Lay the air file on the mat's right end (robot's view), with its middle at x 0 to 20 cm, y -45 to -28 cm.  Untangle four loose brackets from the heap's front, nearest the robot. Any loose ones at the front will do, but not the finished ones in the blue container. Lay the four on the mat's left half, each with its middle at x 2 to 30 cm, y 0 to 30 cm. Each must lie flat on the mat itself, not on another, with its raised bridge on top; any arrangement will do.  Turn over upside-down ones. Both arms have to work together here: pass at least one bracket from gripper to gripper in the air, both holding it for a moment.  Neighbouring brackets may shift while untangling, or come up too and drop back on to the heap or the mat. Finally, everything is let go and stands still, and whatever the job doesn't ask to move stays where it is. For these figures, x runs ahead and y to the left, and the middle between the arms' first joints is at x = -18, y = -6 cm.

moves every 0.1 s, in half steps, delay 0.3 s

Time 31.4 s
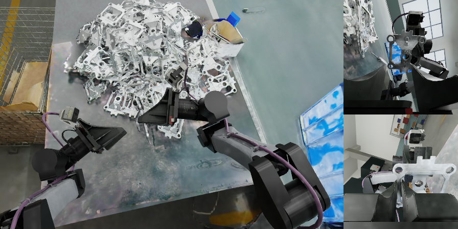C564 R479630310401487505489596528007 L466643308577492564510403476053

R494524502492504499494
R494522502492504499494
R494522502492504499494
R494522502492504499494
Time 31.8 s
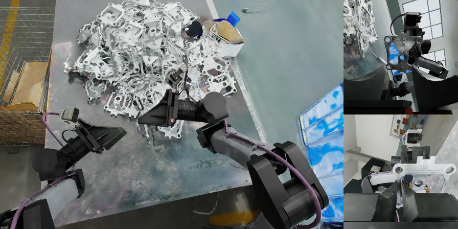C564 R478632311401488505490596526007 L466643308576492564510403476053

R494522502493504497494
R497522502493504497494
R497522502493504497494
R497522502493504497494
R496522501493504497494
R497522502493504497494
R497522502493504497494
R496520501493504497494 L507498503501500502500
R496520501493504497494 L512496506
R496520501493504497494 L517490507506498505500
R497520502494504499494 L517486510510498507500
R496520501494504499494 L517478510514496510500
R497516502494504499494 L514472510517496510500
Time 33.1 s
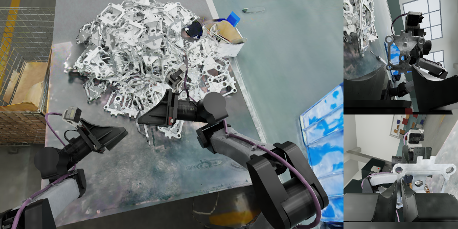C564 R478632311401488506490596526007 L468645309577493564508402480053

R497516502 L509468506517496510500
R497514502 L502464503519498509500
R497514502 L511462505517498507500
R497514502 L522462507517500507500
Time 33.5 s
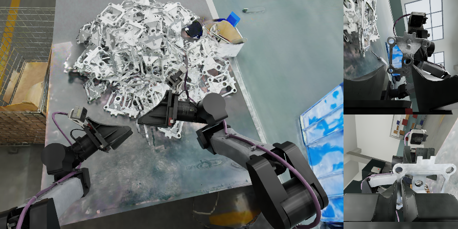C564 R478633310401488507490596525007 L471646310576495564509402482053

R496514501 L529462509517500507500
R496514501 L524462510517498507500
R496514501 L519460509519498506500
R496514498 L517460507519500506500
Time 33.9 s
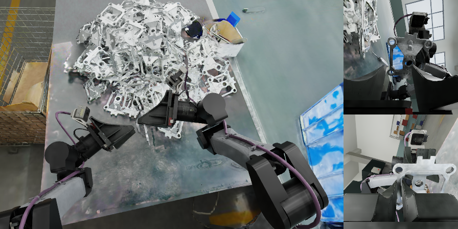C564 R478633311401488507490596524007 L473647311576496565510402482053

R495514493 L522460504519502506500
R494514492 L528460505517502507500
R496514491 L532462504517504507500
R495512489499494498494 L537460503519506506500
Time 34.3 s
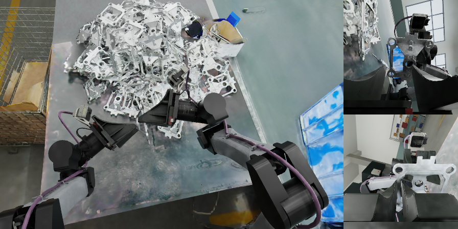C564 R478633312401488509490597524007 L474647313575496566511402482053

R490510485499492498494 L534458500520506508500
R488510484499492498494 L530458498519508506500
R487510482499492498494 L529458496519508506500
R486510480499490498494 L530458493519510506500
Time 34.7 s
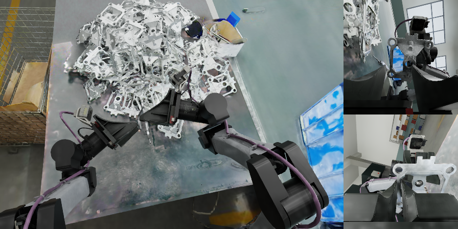C564 R479633313401488512491597524007 L475648314573496568511402483053

R486510480499490498494 L530458493519510506460
R488510479499490498494 L530458493519510506460
R488500477499490498494 L528462495517510507465
R489486474501490502494 L527470496515510507486
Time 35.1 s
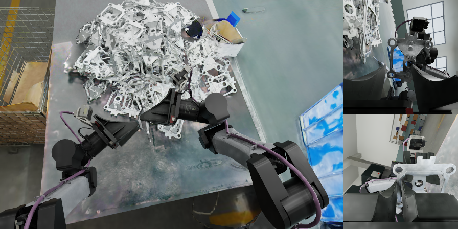C564 R479634314402488512491597524007 L475647314572496569511402482044

R489482474501488502494 L525472494515510507500
R489482474501488502494 L524474495515510507500
R489480474502488503494 L524472495513508505500
R489480474502488503494 L524474495513508505500
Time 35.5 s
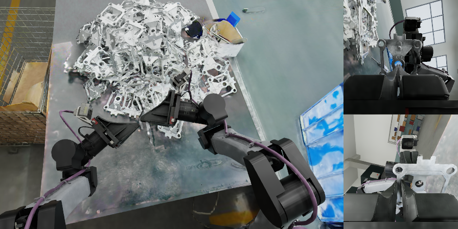C564 R479637314401490513493597523007 L476646314573495568512403480000

R489482474501488502494 L524474495513508505500
R489482474501488502494 L524474495513510505500
R489480474502488503494 L524474495512510506500
R489480474502488503494 L524474495513510505500
R489480474501488502494 L524472495515508507500
R489482474501488502494 L524474495513508505500
R489480474502488503494 L524474495513508505500
R489480474502488503494 L524474495512508506500
R490486480501492502494 L514478495511514505500
R492492486501494502494 L505484497511518502500
R493496490500496500494 L497486500510520500500
R494498495 L492490499507520500500
R495500496500498500494 L489494498503518500500
R495500496 L490492497504514502500
L489490498506512501500
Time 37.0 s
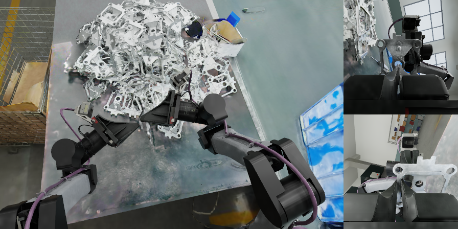C564 R479637314401490513493597523007 L476645314576493565510403478000

L486488500508512501500
L481490501506512501500
L480490502504512499500
L484486502506508501540
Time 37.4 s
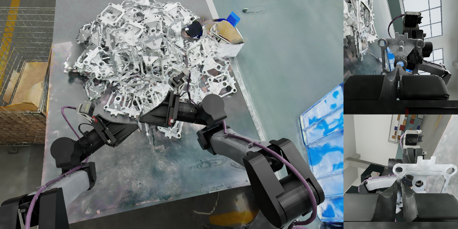C564 R479637314401490512493597523007 L475647314579493560507402479000

L488484501506506501540
L491482501508504504539
L490482503510504503514
L491482504510502503508
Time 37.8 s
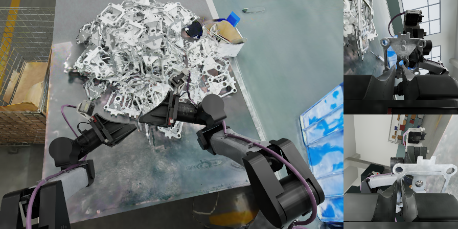C564 R479637314401490512493597523007 L474648313582492557505402480026

L491482504510502503500
L491482504510502503500
L491484504510502503500
L489484505511502505500
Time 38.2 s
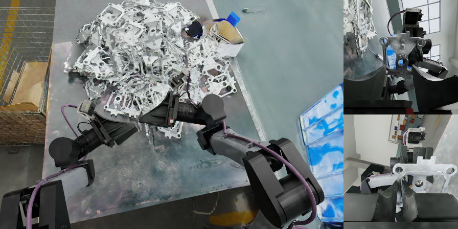C564 R479637314401490512493597522007 L474648313582492556504402480052

L489484505511502505500
L489482505511502505500
L489482505511502505500
L489484505510500503500
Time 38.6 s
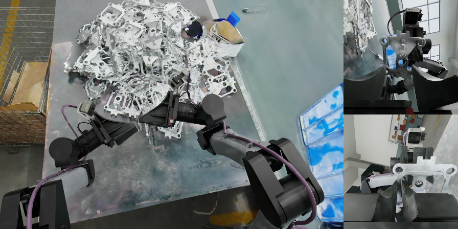C564 R479637314401490512493597522007 L474648313583492556504402480052

L489484505508500504500
L489484505508500504500
L489484505510500503500
L491482504511500505500
L491482504511500505500
L491482504511500505500
L491482504511500505500
L489482505511500505500
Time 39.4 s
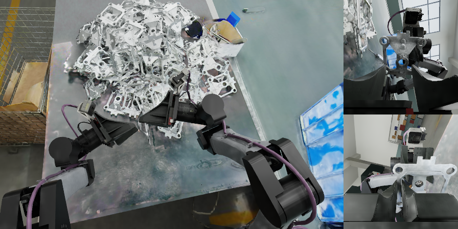C564 R478637314401490512493597523007 L474648313583492556504402481052

L491482504511500505500
L491484504511500505500
L492486503510502503500
L492486503508502504500
L492486503508502504500
L494488502508500504500
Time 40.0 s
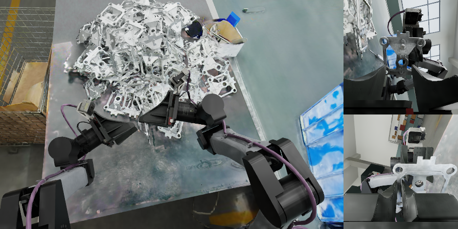C564 R478637314401490512493597523007 L473648313582492556504402480052

L494488502508500504500
L492488503508500504500
L494488502508500504500
L492488503508500504500
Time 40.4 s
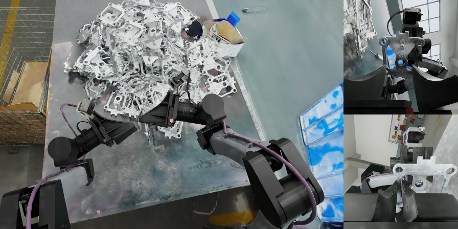C564 R478637314401490512493597523007 L473647313583492556504402479052

L494488502507500503500
L494486502507500503500
L497480507508496504500
L501474509508490504500
L501472509511490505500
L501466504516492506500
L511468502513496505500
L520472500512498503500
L527470500512498503500
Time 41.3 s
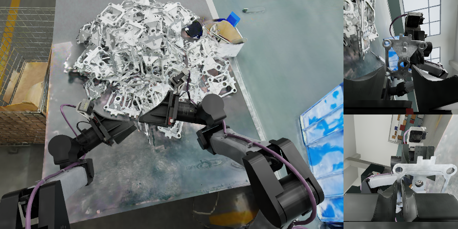C564 R478637314401490512493597523007 L473648315581493559505402482052

L519470499512498503500
L516470498512498503500
L516472498511498505500
L519472499511498505500
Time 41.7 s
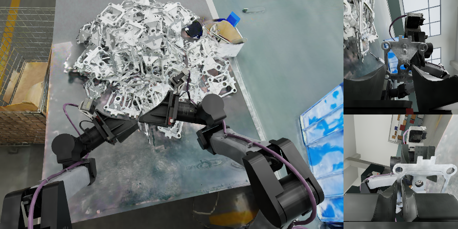C564 R478637314401490512493597523007 L475648316580493559505402481052

L520470498512500503500
L516470498512498503500
L510470497512498503500
L505470497512498503500
